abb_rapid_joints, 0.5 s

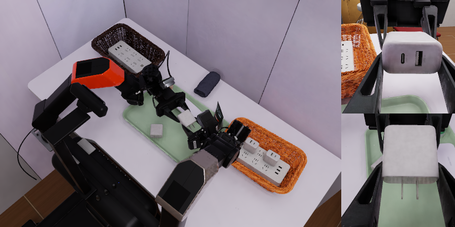R joints 4 96 -62 22 70 -55, 290 -158 196, 18 95 -25, 98 -19 -2, 47. L joints -41 132 -76 -68 -60 -12, 297 -125 195, -19 -97 12, -98 20 4, 47. Camera -163 -492 1115, 40 37 -84, 68 -74 0
T_ROB_R: MoveAbsJ [4.1,96.0,-61.7,22.1,69.5,-55.0], vmax, fine, tool0;
T_ROB_R: g_MoveTo 47.4;
T_ROB_L: MoveAbsJ [-41.0,132.4,-76.4,-68.2,-59.9,-12.2], vmax, fine, tool0;
T_ROB_L: g_MoveTo 47.4;

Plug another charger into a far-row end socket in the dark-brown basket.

T_ROB_R: MoveAbsJ [4.1,96.2,-62.3,23.5,69.9,-56.3], vmax, fine, tool0;
T_ROB_R: g_MoveTo 64.0;
T_ROB_L: MoveAbsJ [-41.1,132.7,-76.7,-68.3,-59.8,-12.2], vmax, fine, tool0;
T_ROB_L: g_MoveTo 3.0;
